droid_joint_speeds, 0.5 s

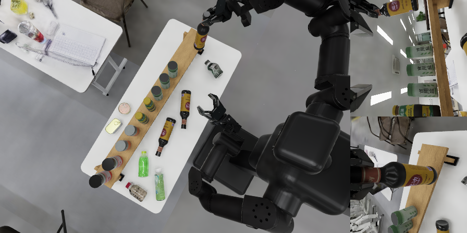R joints -91 -71 74 -90 90 -64 -4, 560 -387 387, 61 27 -74, -36 93 4, 30. L joints -35 23 -93 -111 -157 -1 -80, 377 -81 255, 97 -21 15, 19 98 10, 84. Camera 397 176 1124, 7 -12 -99, -86 -51 0

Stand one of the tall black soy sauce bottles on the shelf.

[-0.04, 0.11, 0.22, 0.42, 0.89, 0.39, -1.15, 0.93, 0.00, 0.00, 0.00, 0.00, 0.00, 0.00, 0.00, 0.21]
